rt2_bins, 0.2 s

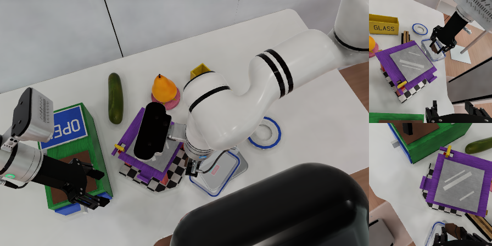R 269 -31 143, 10 2 -99, 83 -55 8, 32. L 271 172 203, -31 -52 -80, -93 0 36, 62. Camera 99 56 767, 38 -15 -91, -36 -93 0

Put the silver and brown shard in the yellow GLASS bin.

0 152 101 121 127 120 159 166 144 116 124 149 108 96 3
